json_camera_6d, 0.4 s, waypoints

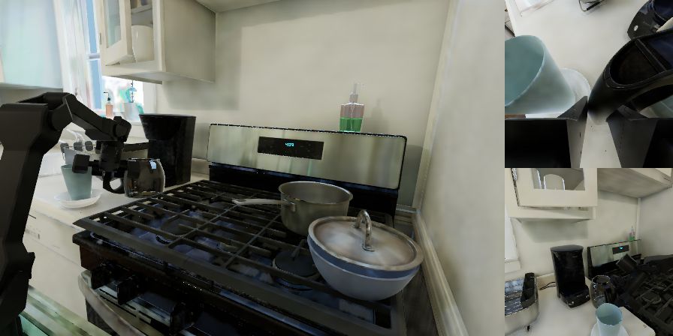R -504 36 844, -50 56 66, 84 13 53, 15. Camera 319, 4 -98 -21
{"arm": {"position": [-0.504, 0.036, 0.844], "rotation": [-0.214, -0.817, 0.535, 0.837, 0.129, 0.532], "gripper": 0.015}}

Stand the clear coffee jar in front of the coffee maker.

{"arm": {"position": [-0.505, 0.045, 0.845], "rotation": [-0.212, -0.811, 0.545, 0.836, 0.138, 0.531], "gripper": 0.000}}
